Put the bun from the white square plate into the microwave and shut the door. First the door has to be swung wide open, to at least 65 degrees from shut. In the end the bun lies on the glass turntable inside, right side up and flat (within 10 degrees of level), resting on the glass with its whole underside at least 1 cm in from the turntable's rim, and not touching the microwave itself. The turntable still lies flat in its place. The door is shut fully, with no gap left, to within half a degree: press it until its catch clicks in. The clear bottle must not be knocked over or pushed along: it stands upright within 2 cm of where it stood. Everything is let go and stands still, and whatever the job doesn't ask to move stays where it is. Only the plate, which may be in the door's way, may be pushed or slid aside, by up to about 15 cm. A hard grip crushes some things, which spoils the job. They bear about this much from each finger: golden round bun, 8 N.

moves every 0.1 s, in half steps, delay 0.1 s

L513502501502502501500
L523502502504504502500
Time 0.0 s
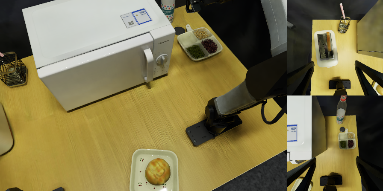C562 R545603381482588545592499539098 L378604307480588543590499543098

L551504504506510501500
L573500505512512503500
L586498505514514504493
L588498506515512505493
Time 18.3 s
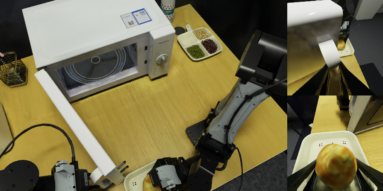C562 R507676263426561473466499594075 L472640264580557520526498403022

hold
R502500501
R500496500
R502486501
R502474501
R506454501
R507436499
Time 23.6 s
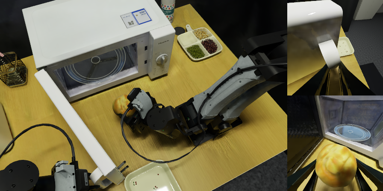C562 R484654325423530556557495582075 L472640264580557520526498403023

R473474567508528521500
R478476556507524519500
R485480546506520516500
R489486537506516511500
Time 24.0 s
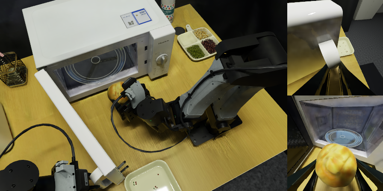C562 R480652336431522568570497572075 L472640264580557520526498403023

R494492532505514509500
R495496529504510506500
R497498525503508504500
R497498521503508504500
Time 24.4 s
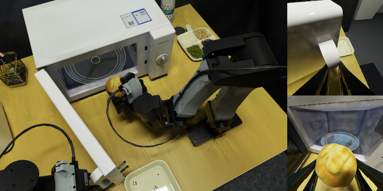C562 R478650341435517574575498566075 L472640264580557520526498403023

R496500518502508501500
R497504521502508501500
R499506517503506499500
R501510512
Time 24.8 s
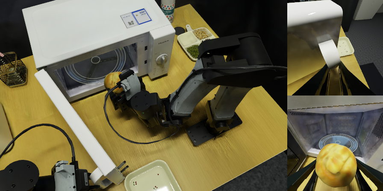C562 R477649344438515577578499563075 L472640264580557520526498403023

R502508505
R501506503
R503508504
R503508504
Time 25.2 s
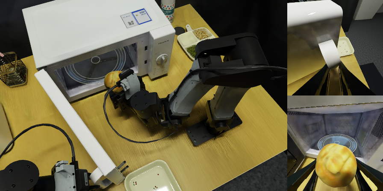C562 R477649344438515577578499562075 L472640264580557520526498403023

R501508503
R502508501
R501506498
hold
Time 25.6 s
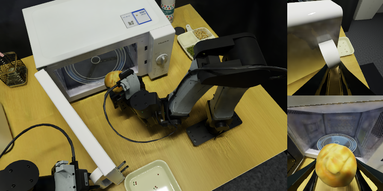C562 R477650345439515578578498562075 L472640264580557520526498403023

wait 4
R493504510
R486504520
R470502537
R454496547500498504500
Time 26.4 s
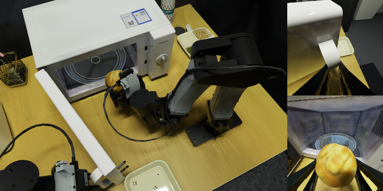C562 R477652347440516579579497561075 L472640264580557520526498403023

R440490552501498507500
R439490551502496505500
R444494544502494505500
R450496541502494505500
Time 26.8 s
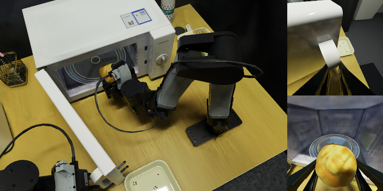C562 R471652356442516580581497559075 L472640264580557520526498403023

R458504533503494504500
R460506528501494503500
R461506526499494502500
R463506527495494502500
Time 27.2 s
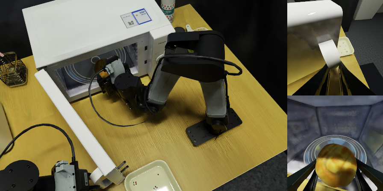C562 R466655362442516580581497559075 L472640264580557520526498403023

R465510528492494498500
R467518529488496492500
R468522525487496490500
R471526524484496488500
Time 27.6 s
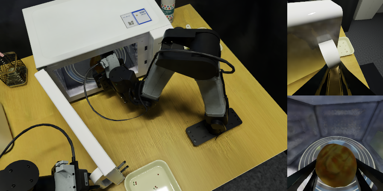C562 R460655368441517579580499560075 L472640264580557520526498403023

R475528519484496488500
R478528518482496487500
R481524513484496488500
R484522510485496489500
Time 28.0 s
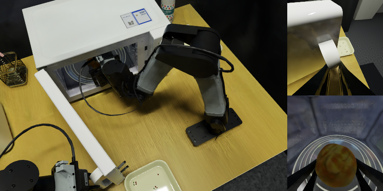C562 R457657372442525577580499560075 L472640264580557520526498403023

R489516504490498493524
R493512501492498494524
R496508500495498497513
R496504500
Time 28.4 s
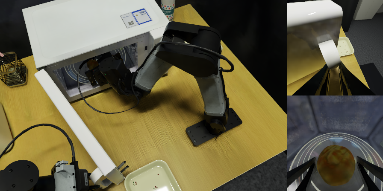C562 R456659373442530576579498561098 L472640264580557520526498403023

R494502499
R496502500
R501500494
R509500486
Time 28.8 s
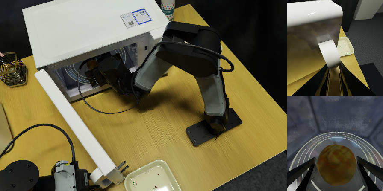C562 R456659373442531575579498561098 L472640264580557520526498403023

R521498470
R537498453
R551496438
R556494431
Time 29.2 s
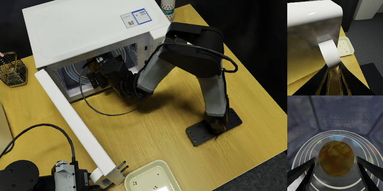C562 R459660369442532575579499562098 L472640264580557520526498403023

R560488429
R564484430502506501500
R549482452503506504500
R551474458503508504500
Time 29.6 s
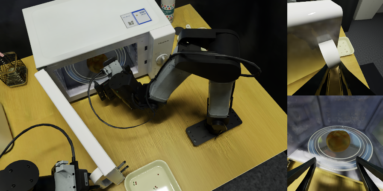C562 R466659357440532573577499564098 L472640264580557520526498403023

R552472460502508501500
R550474459503508499500
R550462459503508499500
R557460458502508496500
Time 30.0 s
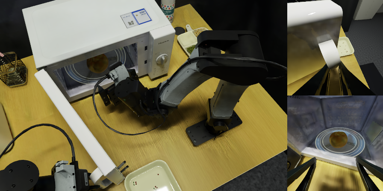C562 R470655350439531573577500564098 L472640264580557520526498403023

R557468463503508495500
R550476473503508495500
R540502490502508490500
R531514499503508488500
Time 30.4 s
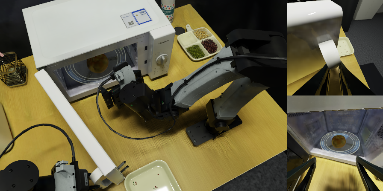C562 R475646343439529574577503563098 L472640264580557520526498403023

R525514503502506490500
R521508503503504493500
R517506501503504495500
R515502501
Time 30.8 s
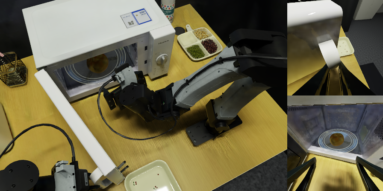C562 R477647343441531574578500562098 L472640264580557520526498403023

R513502500
R509500500
R506500501
hold
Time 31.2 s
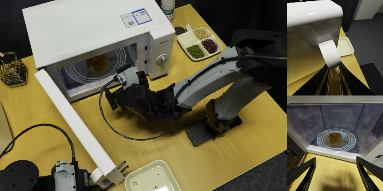C562 R479648343443531576579498561098 L472640264580557520526498403023

hold
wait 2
R512496497498502499500
R524494496495504497500
R551486495491510496500
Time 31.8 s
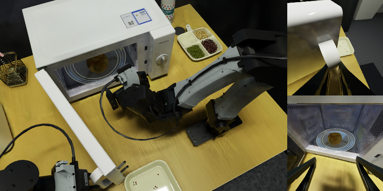C562 R480647343443531576580498561098 L472640264580557520526499403023

R574486497487514490500
R570492497488514488500
R578496503488514483500 L502500505499496502490
R581496507486514482500 L507500508499494502490
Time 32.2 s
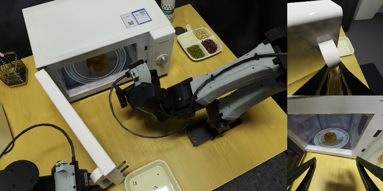C562 R489643342446536576582502557098 L472640264580557520526499403023

R591488509486514482500 L511500510499492502490
R569488508489512486500 L509500509500494500490
R569490513488510483500 L516500514500490500490
R576492516486510482500 L524500520499486502490
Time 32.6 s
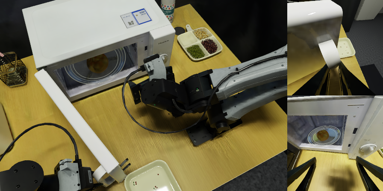C562 R501640343452543577586502552098 L474640265579557522528499404023

R586484520485508484500 L532500526499482502490
R568484514487506490500 L526500521499484502490
R568490514487504485500 L529498527499482502490
R570490515485504484500 L537498535499478502490
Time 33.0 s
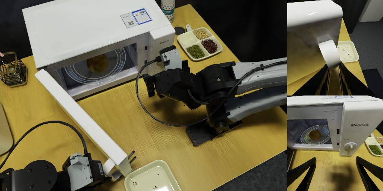C562 R513637346457547577588503547098 L479640269577557529536499407023

R581484520483504483500 L546498544499472502490
R561486511485500484500 L535498534499478502490
R558480507485496484500 L534496536499478502490
R558476507484496482500 L535496543499476502490
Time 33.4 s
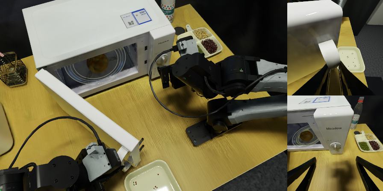C562 R525634350464553577591504540098 L486640275573556539548499412023

R569464513484496486500 L541498550499472502490
R545470503487492490500 L531498537499478502490
R535466496487488490500 L527498537497480501490
R527460495485484489500 L529502538496480503490
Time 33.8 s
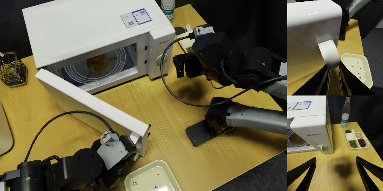C562 R536629354472557577595503532098 L493640283567556548559500419023

R542440504486490491500 L536502550495476502490
R523452502490486493500 L527502537495482502490
R508456497490480493500 L525502541495480502490
R502458496487476494500 L528502548495476502490
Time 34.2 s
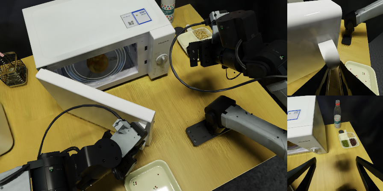C562 R546621356478562576596501527098 L499640291560556557569500428023

R510448502488484497500 L531502556495474502490
R504452502492484498500 L530502563495472502490
R490466498494478499500 L529502566495472502490
R486476496495478502500 L527502561495472502490
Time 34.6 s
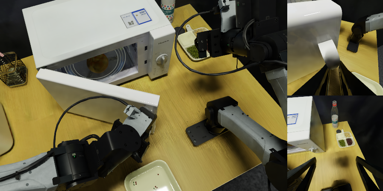C562 R551614357482566573597499525098 L503639300552556564578500437023

R488482497496484503500 L523502564495472502490
R484486497499484502500 L520504567495472502490
R481488498499486502500 L515504562495472502490
R484488501501488503500 L514504564495472502490
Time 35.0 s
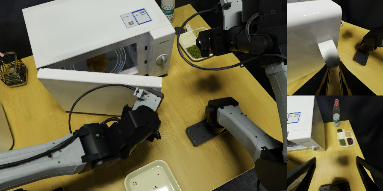C562 R551613357479568571596499529098 L508639315539556573589500453023

R486486502501490503500 L511504567493470501490
R488486503501492503500 L508504563492472503490
R489488504501494503500 L505504564493472501490
R493492501 L500506566492470503490
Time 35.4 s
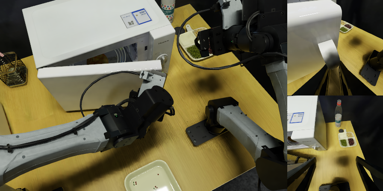C562 R550612357477568570595500532098 L509639329526556579595500469023

R496496500 L498506561492472503490
L498506556492474503490
L493508552492476503490
L491508547492476503490
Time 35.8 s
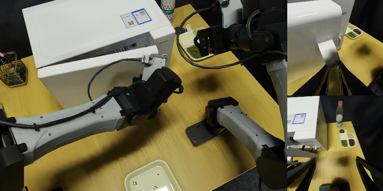C562 R549611357476568570594500533098 L509639341514556582599499484023

L491508542492478503490
L490508535492480503490
L491508533493482501490
L495508531494486499490
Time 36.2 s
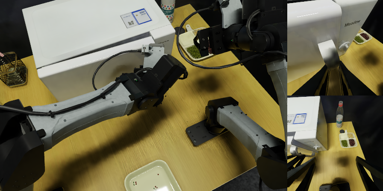C562 R549611357475567569594500534098 L507639349503556583600500496023

L493510534495486497490
L497510521495490497490
L499510511493494497490
L503510504495500497490
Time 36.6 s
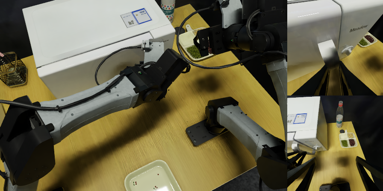C562 R549611357475567569594500534098 L507638353497556583600501503024

L504510495495502496490
L504510495495502496529
L504512495495502497529
L506512496494502493524
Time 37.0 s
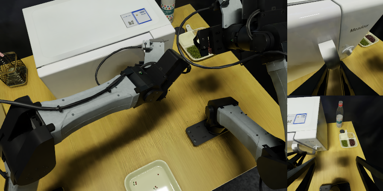C562 R549611357475568569594500533098 L505638354493555583600507504039

L526516492488506479500
L530516492488506474500
L531516490489506473500
L531514486489504473500
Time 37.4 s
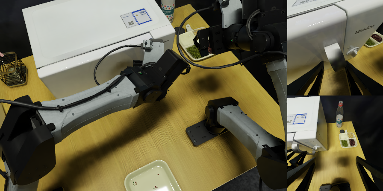C562 R549611357475568569594500533098 L503638354489553584599512505051

L532512480489506473500
L533500462490506475500
L535490448490508478500
L532472436490508480500
